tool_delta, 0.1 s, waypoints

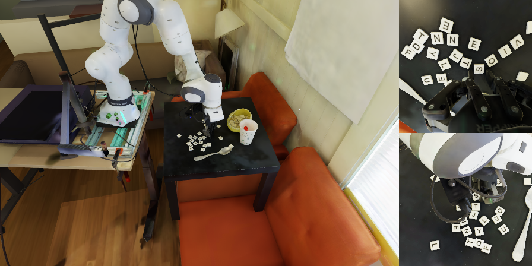R 56 874 869, 0 100 2, 48 -2 88, 30. Camera 888, 0 70 71, 100 0 0

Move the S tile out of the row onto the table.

R499499499500500500470
